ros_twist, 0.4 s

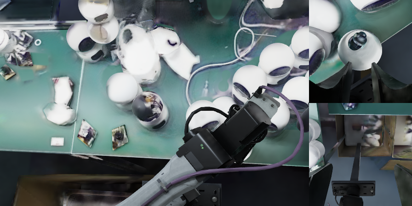R 279 -391 311, 49 -1 -87, -2 -100 0, 87. L 134 198 138, 36 -30 -88, -62 -78 1, 27. Camera -2 215 1060, 23 19 -95, 4 -98 -18

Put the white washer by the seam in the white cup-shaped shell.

right_twist: {linear: {x: 0.000, y: 0.000, z: 0.000}, angular: {x: 0.00, y: 0.00, z: 0.00}}
right_gripper: {position: 0.087}
left_twist: {linear: {x: 0.000, y: 0.002, z: -0.006}, angular: {x: 0.01, y: 0.01, z: 0.00}}
left_gripper: {position: 0.026}
